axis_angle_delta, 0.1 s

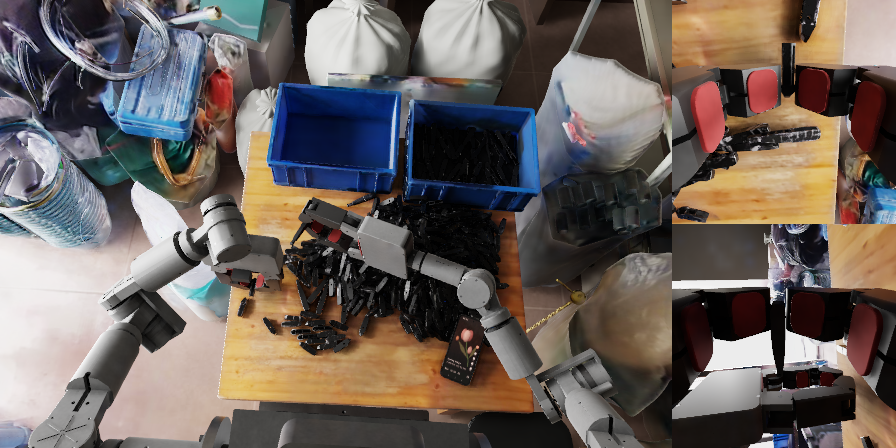R 566 135 146, 38 91 -18, -8 -16 -98, 2. L 429 250 8, -1 0 -100, 12 99 0, 2. Camera 41 17 1291, 41 3 -91, 6 -100 0

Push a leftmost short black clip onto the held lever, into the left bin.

right position: -0.2 0.2 -0.1; rotation: -0.27 -0.87 -0.41 0.6; gripper: 0.0
left position: -0.1 0.1 2.0; rotation: 0.00 0.00 1.00 2.8; gripper: 0.1
